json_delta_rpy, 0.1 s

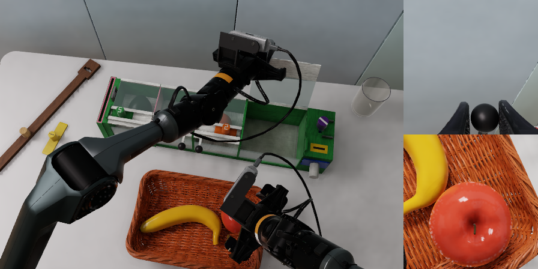R 219 -103 109, 32 24 -92, 86 -49 17, 96. L 560 -105 224, 83 -50 -25, -42 -85 32, 18. Camera 20 -35 939, 41 5 -91, 12 -99 0

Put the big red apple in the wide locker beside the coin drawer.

{"right": {"position": {"x": 2.4, "y": 1.4, "z": -7.8}, "rotation": {"roll": 0.0, "pitch": 0.0, "yaw": -0.2}, "grip": 0.93}, "left": {"grip": 0.11}}
